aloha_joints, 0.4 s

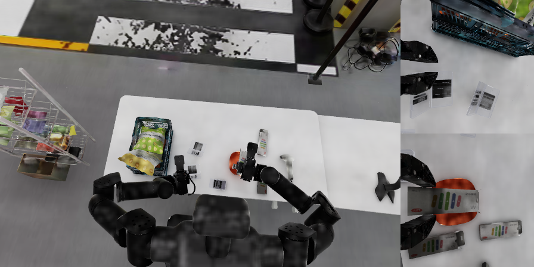R joints -30 -45 54 -111 -116 26 -79, 383 -160 138, 27 -4 -96, -17 -99 -1, 54. L joints -47 51 -96 -115 105 -8 67, 346 170 72, 42 7 -91, 18 -98 1, 19. Camera 36 59 1457, 37 2 -93, 8 -100 1
[-0.816, 0.896, -1.680, -1.999, 1.826, -0.132, 1.172, 0.19, -0.528, -0.778, 0.945, -1.941, -2.023, 0.454, -1.384, 0.56]

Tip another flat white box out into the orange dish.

[-0.816, 0.896, -1.680, -1.999, 1.826, -0.132, 1.172, 0.20, -0.704, -0.695, 0.975, -1.638, -1.852, 0.569, -1.147, 0.45]
